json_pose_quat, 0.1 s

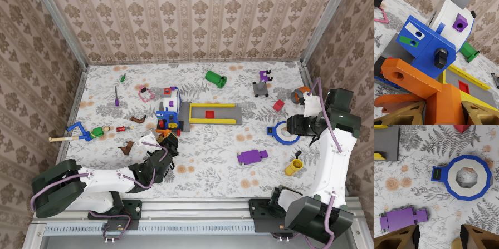R 238 -357 220, 48 9 -87, 0 -100 -10, 34. L 249 101 135, 96 -16 -25, 2 -80 60, 26. Camera -158 1 948, 49 3 -87, 0 -100 -3
{"right": {"position": [0.238, -0.357, 0.220], "rotation": [0.048, -0.967, 0.012, -0.250], "gripper": 0.034}, "left": {"position": [0.249, 0.101, 0.135], "rotation": [0.250, 0.765, 0.194, 0.561], "gripper": 0.026}}

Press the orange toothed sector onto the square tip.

{"right": {"rotation": [0.048, -0.967, 0.011, -0.249], "gripper": 0.035}, "left": {"position": [0.247, 0.097, 0.126], "rotation": [0.296, 0.749, 0.209, 0.555], "gripper": 0.000}}
